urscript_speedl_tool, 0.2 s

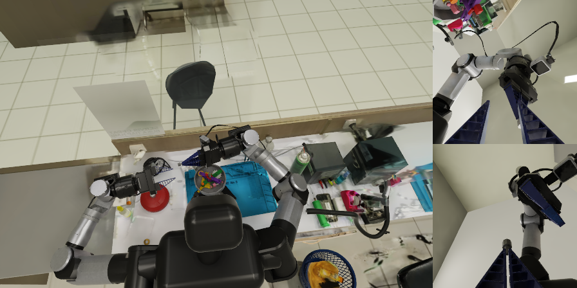R -150 874 425, -94 -6 -32, 4 95 -30, 5. L -210 949 412, 95 7 31, -25 -44 86, 38. Camera 1323, -2 86 51, 100 2 0

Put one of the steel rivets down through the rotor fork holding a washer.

speedl(in_tool([0.134, 0.312, -0.023, -0.01, 0.01, 0.02]), a=5) # right
rq_move(255) # right
speedl(in_tool([0.000, 0.000, 0.000, 0.00, 0.00, 0.00]), a=5) # left
rq_move(164) # left
